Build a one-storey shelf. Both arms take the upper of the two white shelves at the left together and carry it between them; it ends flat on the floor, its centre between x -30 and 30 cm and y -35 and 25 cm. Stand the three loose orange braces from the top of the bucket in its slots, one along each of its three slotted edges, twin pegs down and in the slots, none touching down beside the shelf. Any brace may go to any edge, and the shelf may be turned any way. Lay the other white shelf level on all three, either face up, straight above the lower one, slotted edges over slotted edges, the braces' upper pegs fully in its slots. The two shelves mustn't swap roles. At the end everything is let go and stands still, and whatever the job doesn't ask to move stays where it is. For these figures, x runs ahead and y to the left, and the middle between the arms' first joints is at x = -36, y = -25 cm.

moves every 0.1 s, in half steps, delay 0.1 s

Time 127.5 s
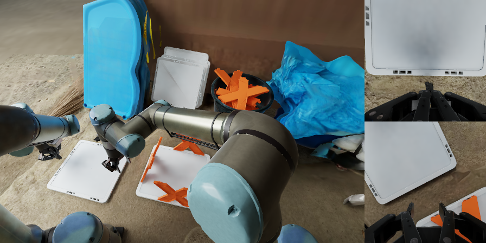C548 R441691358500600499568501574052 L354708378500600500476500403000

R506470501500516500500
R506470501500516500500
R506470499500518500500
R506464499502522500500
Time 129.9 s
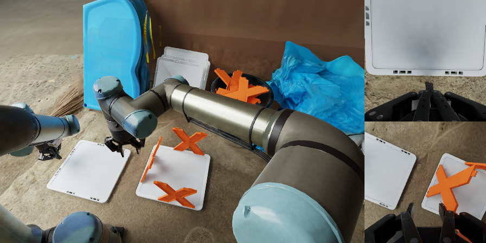C548 R455664356500600500599500514052 L354708378500600500476500403000

R533492494500520500500
R527496497500516500500
R525500497500516500500
R522504498500516500500
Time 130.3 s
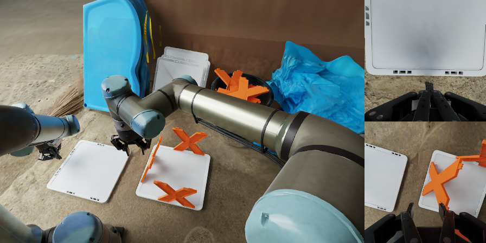C548 R460663355500600500600500504052 L354708378500600500476500403000

R527504497500516500500
R522504498500514500500
R521504496500512500500
R518504498500512500500
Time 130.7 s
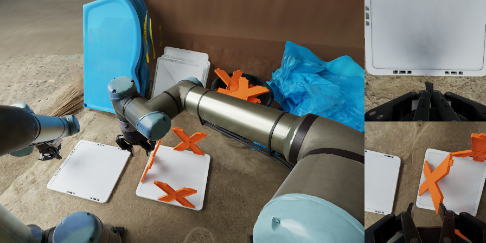C548 R464664355500600500600500495052 L354708378500600500476500403000

R514504498500510502500
R512504499500510502500
R512504499500508500500
R512504499500508500500
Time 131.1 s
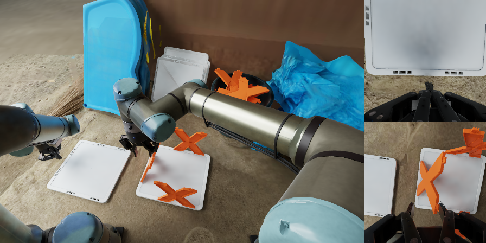C548 R467665354500600500599500489052 L354708378500600500476500403000

R512504499500508500500
R510506499500508500500
R508504499500506500500
R506504499500504500500
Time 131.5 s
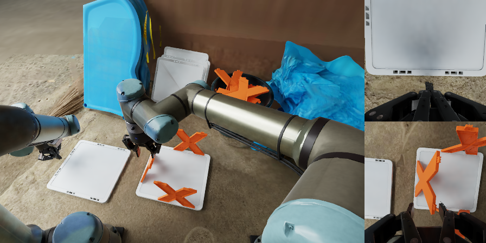C548 R468666354500600499599500484052 L354708378500600500476500403000

R506502499502504500500
R506502499500504500500
R506502499500506500500
R506502499
